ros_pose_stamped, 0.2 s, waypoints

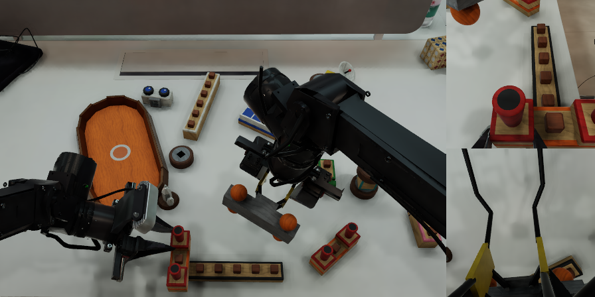R 351 -76 143, 20 8 -98, -51 -84 -17, 54. L 295 107 65, 1 -86 -51, -100 -1 0, 31. Camera -1 3 698, 61 1 -79, 0 -100 -2
right_pose: {position: {x: 0.3506, y: -0.0761, z: 0.1430}, orientation: {x: -0.957, y: 0.271, z: -0.084, w: 0.067}}
right_gripper: {position: 0.0538}
left_pose: {position: {x: 0.2946, y: 0.1066, z: 0.0650}, orientation: {x: 0.615, y: -0.613, z: 0.353, w: 0.349}}
left_gripper: {position: 0.0305}

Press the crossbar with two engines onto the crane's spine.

right_pose: {position: {x: 0.3560, y: -0.0773, z: 0.1561}, orientation: {x: -0.954, y: 0.269, z: -0.107, w: 0.077}}
right_gripper: {position: 0.0397}
left_pose: {position: {x: 0.2927, y: 0.1056, z: 0.0628}, orientation: {x: 0.612, y: -0.613, z: 0.353, w: 0.354}}
left_gripper: {position: 0.0185}
